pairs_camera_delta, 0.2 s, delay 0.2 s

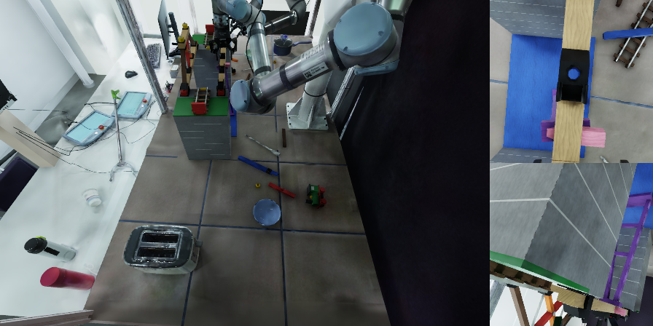R -66 -825 1339, -49 84 -23, 86 51 2, 44. L -110 -561 1126, -1 57 82, 99 -9 7, 71. Camera 1019, 1 -57 -82

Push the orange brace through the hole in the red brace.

R: position x=+24 y=-48 z=+70 rotation rx=+18.2 ry=-6.7 rz=+6.5 grip=-1 | L: position x=+0 y=+0 z=+0 rotation rx=+0.0 ry=+0.0 rz=+0.0 grip=+1
